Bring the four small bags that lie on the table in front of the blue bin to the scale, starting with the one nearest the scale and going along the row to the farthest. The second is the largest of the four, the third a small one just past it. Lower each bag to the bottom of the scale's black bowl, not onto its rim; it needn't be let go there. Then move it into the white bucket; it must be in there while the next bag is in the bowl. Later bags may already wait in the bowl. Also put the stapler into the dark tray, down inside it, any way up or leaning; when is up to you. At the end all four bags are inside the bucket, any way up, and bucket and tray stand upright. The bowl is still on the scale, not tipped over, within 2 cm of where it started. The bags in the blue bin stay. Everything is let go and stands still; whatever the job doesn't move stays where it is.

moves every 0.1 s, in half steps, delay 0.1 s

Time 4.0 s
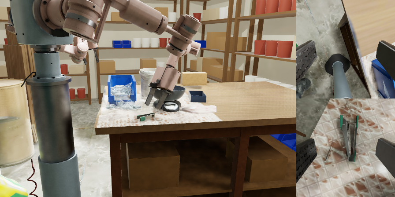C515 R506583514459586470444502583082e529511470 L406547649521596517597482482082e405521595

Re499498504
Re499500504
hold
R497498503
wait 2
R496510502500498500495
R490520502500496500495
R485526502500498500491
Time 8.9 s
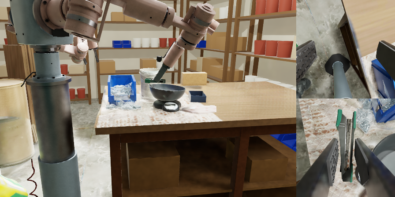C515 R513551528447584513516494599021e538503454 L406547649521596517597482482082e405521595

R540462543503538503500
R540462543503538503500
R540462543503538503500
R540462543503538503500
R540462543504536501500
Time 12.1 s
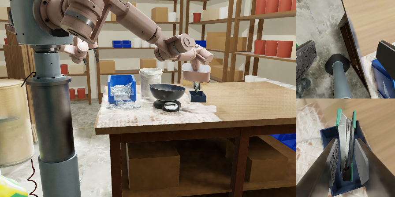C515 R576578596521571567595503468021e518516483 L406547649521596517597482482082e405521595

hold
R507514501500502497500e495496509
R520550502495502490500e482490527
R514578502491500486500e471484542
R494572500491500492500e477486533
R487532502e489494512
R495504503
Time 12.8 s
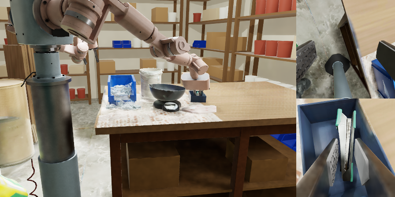C515 R578591596526573564595494468021e514514489 L406547649521596517597482482082e405521595

hold
hold
hold
R500500500500500500522
R500500500500500500522
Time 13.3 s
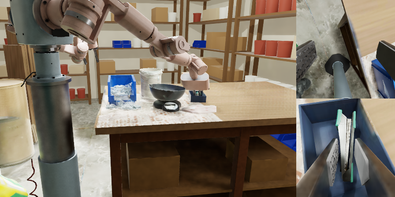C515 R578591596526573564595494468028e513514489 L406547649521596517597482482082e405521595

R501500498500500500508
hold
hold
hold
R495476490
R490450481
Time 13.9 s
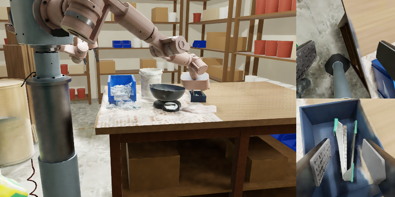C515 R578589596526572564594495467042e514515488 L406547649521596517597482482082e405521595

R480432469
R469420462
R448430457494492495500
R429440456491486495500
R422442458487478494500
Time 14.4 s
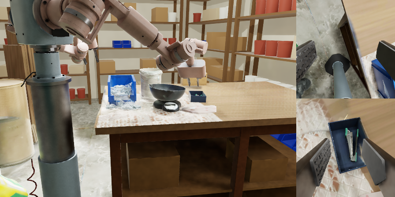C515 R566569587524574563596493472042e521524473 L406547649521596517597482482082e405521595

R421444457483472493500
R422442458483472493500
R422442458483472493500
R421442460483472493500
R420438461483472493500
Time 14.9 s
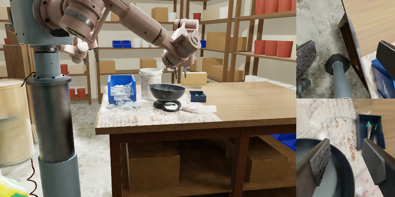C515 R546557578514582556599486496042e525520469 L406547649521596517597482482082e405521595

R421440463483472493514
R420438461483472493514
R417438461484472494505
R417438461484470494500
R417438461481470494500
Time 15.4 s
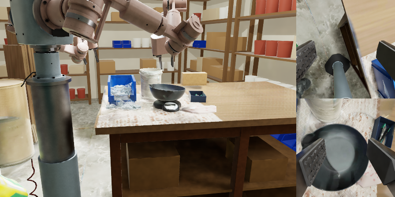C515 R523540566505590543595482527056e527507475 L406547649521596517597482482082e405521595

R418440463483472493500
R417438461484472494500
R417438461484470494500
R430448468484474494500
R437454471487478494500
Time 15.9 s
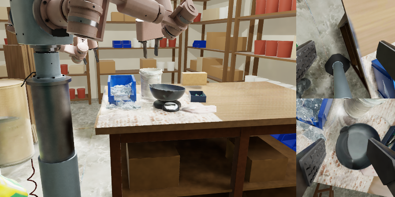C515 R504526557501595531585483550056e525495484 L406547649521596517597482482082e405521595

R465474485494488498500
R489492498
hold
hold
R497528503496494499500e496510502
R488600508486482495500e489540504
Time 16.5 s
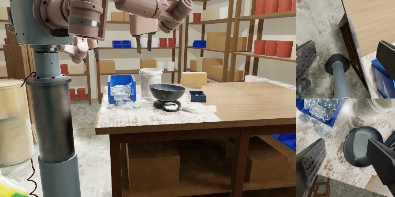C515 R497522554500596526580484558056e521491488 L406547649521596517597482482082e405521595

R475682504473466492500e478574504
R464740490465454491500e468596503
R463746470465452491500e464598498
R466712457473456492500e466584494
R474640463483470495500e476556494
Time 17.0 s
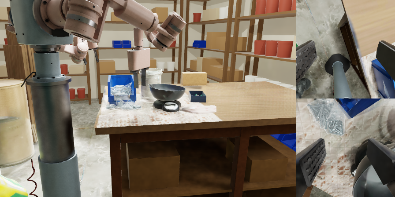C515 R490572552503600502553497585056e516508488 L406547649521596517597482482082e405521595

R489558482491488498500e489524498
R498512496
hold
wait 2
R502512501506492502500
R502524504509484505500
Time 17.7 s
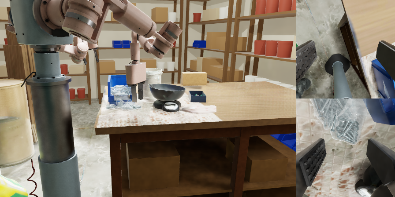C515 R488585549504600499542499591056e513515487 L406547649521596517597482482082e405521595

R506530500508484507500
R503522500505490504500
R501522498
R500524500
R501524498
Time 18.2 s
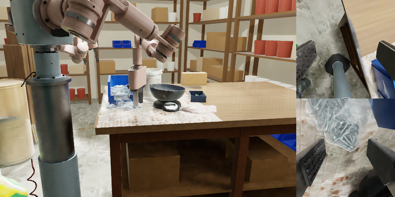C515 R489591549501600503535497594056e515518483 L406547649521596517597482482082e405521595

R500524500
R500518500
R500512500
R500506500500500500495
R500502500500500500495
